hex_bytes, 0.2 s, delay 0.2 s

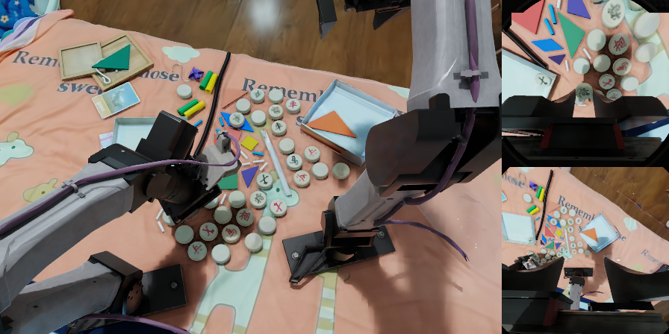R 156 397 449, -9 89 45, 98 -1 22, 87. L -118 664 243, 33 92 21, 54 0 -84, 36. Camera 716, 0 90 44, 100 0 0

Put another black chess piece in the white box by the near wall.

8008008008008008000007BC6D279D7057768C9FFF
